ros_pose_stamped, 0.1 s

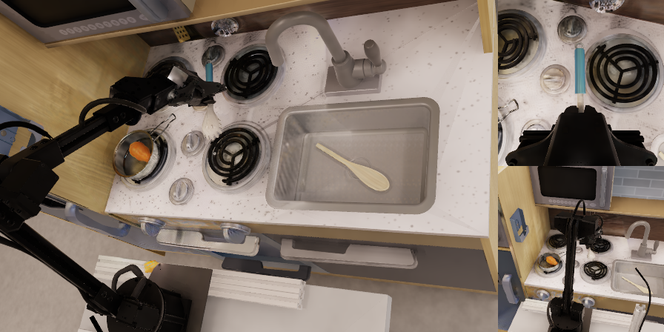R 372 -15 140, 42 18 -89, 28 -96 -6, 9. Camera -7 -500 767, 32 49 -81, 17 -87 -46
pose: {position: {x: 0.3722, y: -0.0147, z: 0.1401}, orientation: {x: -0.964, y: -0.129, z: -0.224, w: 0.063}}
gripper: {position: 0.0093}

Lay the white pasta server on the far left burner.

pose: {position: {x: 0.3899, y: 0.0268, z: 0.1471}, orientation: {x: -0.964, y: -0.110, z: -0.239, w: 0.046}}
gripper: {position: 0.0000}
